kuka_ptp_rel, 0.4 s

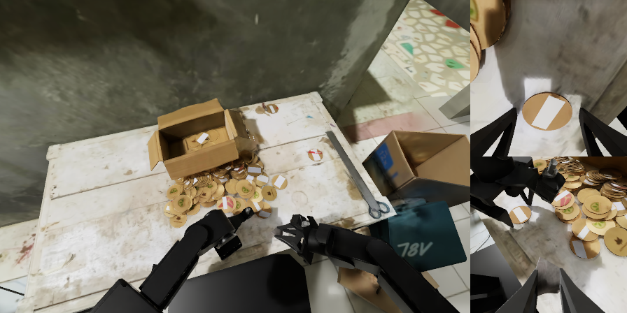R joints 16 27 21 -92 -6 42 12, 319 -106 74, 30 74 -60, 90 -44 -9, 22. L joints -6 -7 -33 86 -3 -22 -76, 317 58 13, 0 0 -100, -82 -57 0, 69. Torso joints 40. Base. Camera 218 23 688, 49 -1 -87, -1 -100 1

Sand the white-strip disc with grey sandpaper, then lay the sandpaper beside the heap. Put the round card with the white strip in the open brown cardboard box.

R: GRIP(15.6)
L: PTP_REL {A1 0.08, A2 0.08, A3 -0.07, A4 -0.35, A5 -0.14, A6 -0.07, A7 0.20}
L: GRIP(64.1)
